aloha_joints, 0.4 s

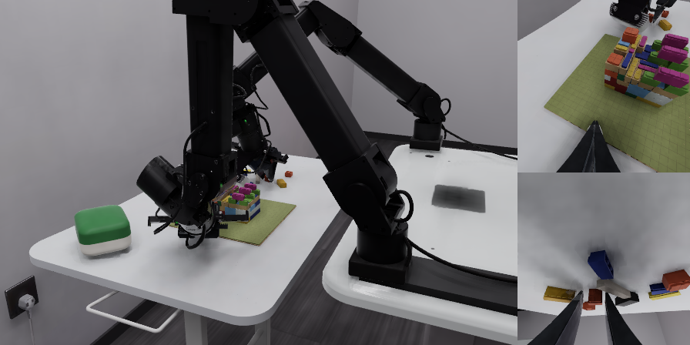R joints 34 143 104 -71 17 -34, 341 -141 17, -14 -42 -89, 95 -33 0, 26. L joints -3 123 39 31 47 47, 346 155 15, 34 -75 -56, -91 -42 1, 0. Camera -72 841 409, 38 -86 -34, -91 -40 0
[-0.050, 2.142, 0.675, 0.534, 0.812, 0.819, 0.00, 0.593, 2.491, 1.811, -1.243, 0.303, -0.601, 0.29]

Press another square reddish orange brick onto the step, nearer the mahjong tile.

[-0.050, 2.142, 0.675, 0.534, 0.812, 0.819, 0.00, 0.592, 2.494, 1.811, -1.243, 0.308, -0.604, 0.10]
